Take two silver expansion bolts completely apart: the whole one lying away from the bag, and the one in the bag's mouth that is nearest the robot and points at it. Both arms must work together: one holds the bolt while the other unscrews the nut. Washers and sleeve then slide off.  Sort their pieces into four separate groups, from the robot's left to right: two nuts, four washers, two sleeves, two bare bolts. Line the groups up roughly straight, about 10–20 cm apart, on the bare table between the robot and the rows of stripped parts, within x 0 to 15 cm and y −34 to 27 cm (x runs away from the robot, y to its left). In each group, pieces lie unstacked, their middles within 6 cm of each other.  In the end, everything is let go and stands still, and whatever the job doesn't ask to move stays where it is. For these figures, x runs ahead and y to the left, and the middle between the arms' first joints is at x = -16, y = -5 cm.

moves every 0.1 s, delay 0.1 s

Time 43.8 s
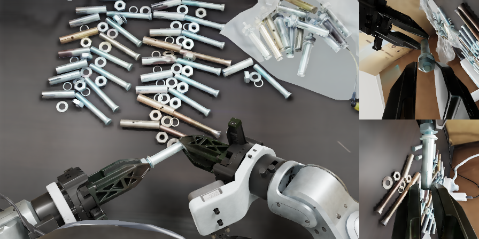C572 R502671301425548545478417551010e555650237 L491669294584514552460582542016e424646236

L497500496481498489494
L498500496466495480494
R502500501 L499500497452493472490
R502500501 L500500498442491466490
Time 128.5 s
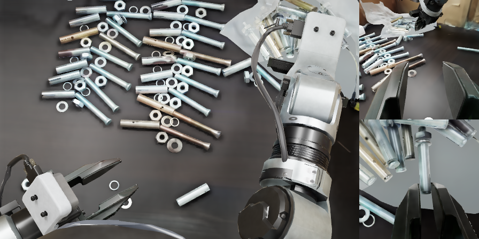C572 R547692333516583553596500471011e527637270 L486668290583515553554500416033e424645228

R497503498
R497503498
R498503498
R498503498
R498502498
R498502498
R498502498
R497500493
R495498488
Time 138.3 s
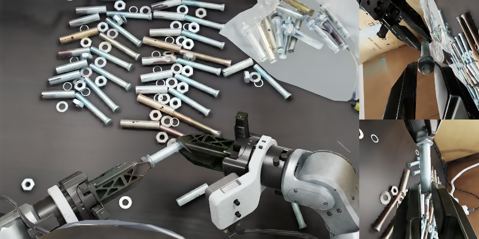C572 R501671300412535533487417554010e549652243 L492668293582516554467591523015e428650232

L500500500500500500494
L498500499493499496490
L497500498486498491490
L497500498468494480490
L497500499455492472490
L498500499446490466490
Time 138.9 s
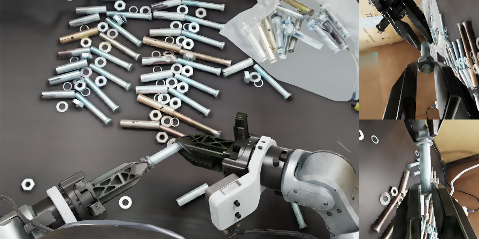C572 R501671300412535533487417554010e549652243 L492668293582516554480598502015e428650231

L498500500444489464490
L498500500443489464490
L499500500443489464490
L499500499443489464490
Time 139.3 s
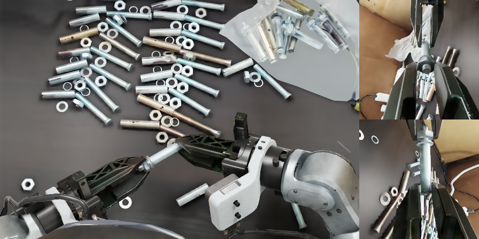C572 R501671300412535532487417554010e549652243 L491668293582517554522579443015e430651230

L499500499444489464490
L499500499444489464490
L499500499444489464490
L499500499444490464490
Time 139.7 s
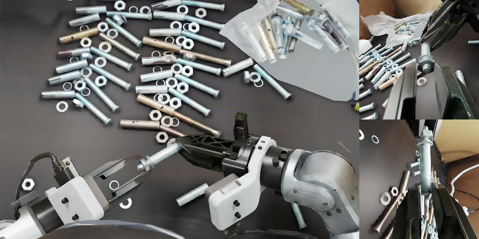C572 R501671300412535532487417554010e549652243 L491668293582516555553513416015e432653227

L500500498444490464490
L500499498444490465490
L500499498444490465490
L500499498463494476490
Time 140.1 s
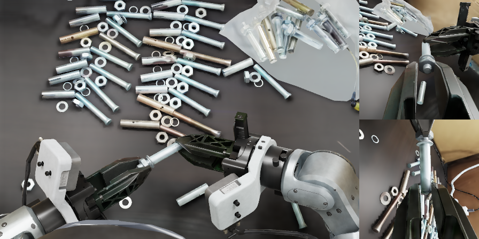C572 R501671300412535533487417554010e549652243 L491668293582517555553440440015e434654226

L500499498482498487490
L500499498495500496490
hold
L501500500504501502521
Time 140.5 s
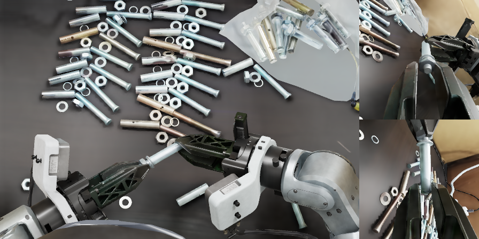C572 R501671300412535532487417554010e549652243 L491668293582517555544421458015e435655227

L502500501509502505521
L502501501529506518509
R499500498 L501500501545509528500
R499500498 L501500500556511536500
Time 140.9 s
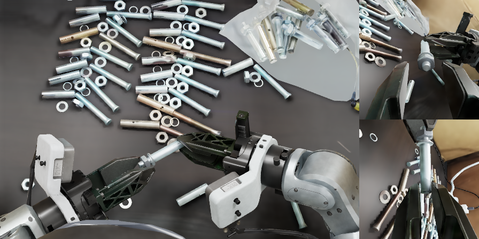C572 R501671301412535534488417554010e549652243 L492669293582516555551435443031e435654227

L501499499559512537500
L502499498560512537500
L501501498559512538500
L502501497559513538500
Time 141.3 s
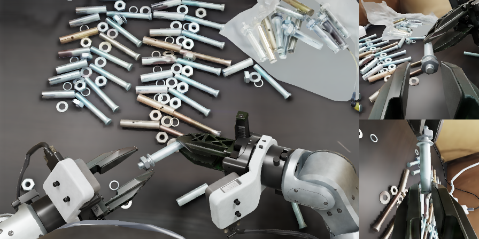C572 R501671301412535533488417554010e549652243 L491668294582516556555510417029e432653227

L502501497559513538500
L502502496558513538500
L502503496558513538500
L501502497558512538500
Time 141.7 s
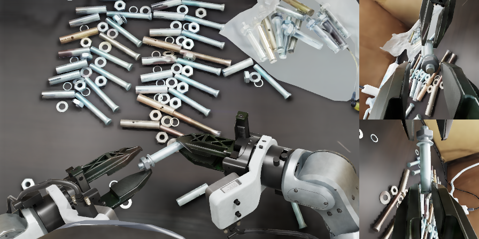C572 R501671301412535533488417554010e549652243 L492668294582515555523580444029e430652230

L499502499558512538500
L499501499559512538500
L499500500559512538500
L499500500546509530491
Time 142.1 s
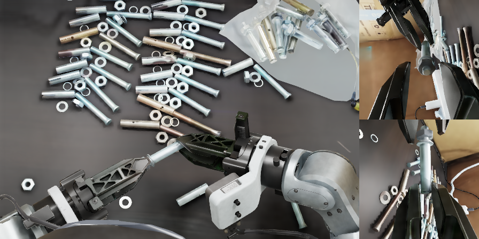C572 R501671300412535533487417554010e549652243 L492668293582516554477597507029e428650232

L500500499533507522491
L500500499512503508483
L500501499498500499487
L498501498487498492493
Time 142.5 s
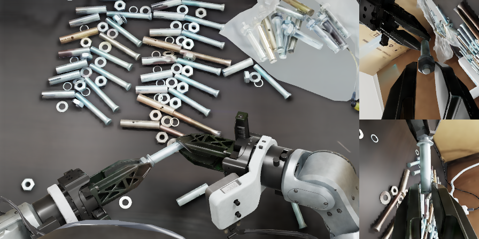C572 R501671300412535533487417554010e549652243 L492668293582516554458581540016e427650232

L496500497481497488494e495495500
L496500497466494479494e496496500
L497501498453491470494
R502501502 L499501499443489464490
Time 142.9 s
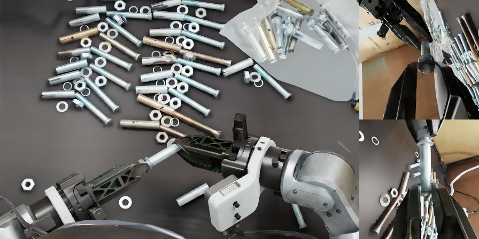C572 R500671300412534532487416553010e549652243 L491668293583516554472595514015e427649232

R501501502 L499501499441489463490
R501500502 L499500499441489462490
L498500499441489462490
L499500499441489462490
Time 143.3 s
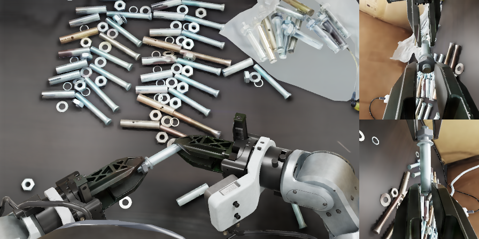C572 R500671300412535532487417554010e549652243 L491668293582517554517585449015e429650230

L499500499441489462490
L499499499441488462490
L500499499441488462490
L500498499441489463490
